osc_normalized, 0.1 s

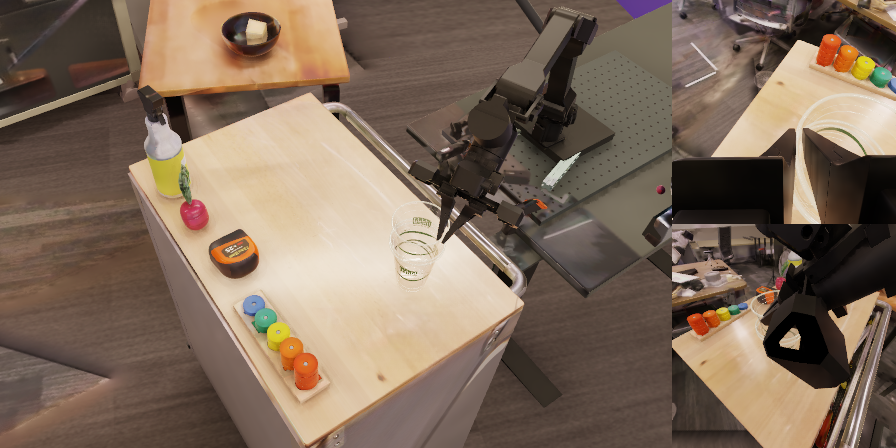R 513 232 160, 72 31 -62, 47 -88 11, 3. Camera 984 669 920, -34 -55 -76, -85 52 0

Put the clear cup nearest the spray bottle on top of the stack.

[0.000, -0.002, -0.011, 0.000, 0.000, 0.000, 1.00]
